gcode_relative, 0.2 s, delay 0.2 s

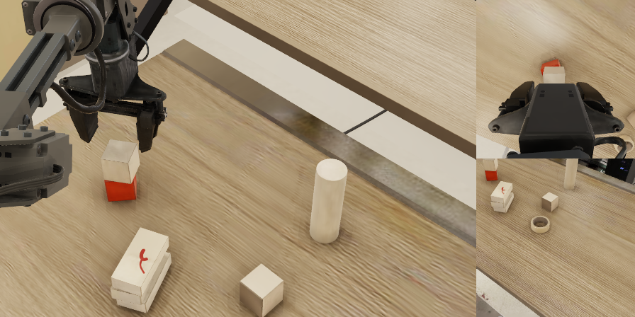R 342 259 88, -1 0 -100, 51 -86 0, 50. Camera 36 -192 576, 52 49 -70, 69 -73 0

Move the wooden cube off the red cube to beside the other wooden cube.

G91 G1 X-0.7 Y0.9 Z-0.1 A0.0 B0.0 C0.0 S51.2
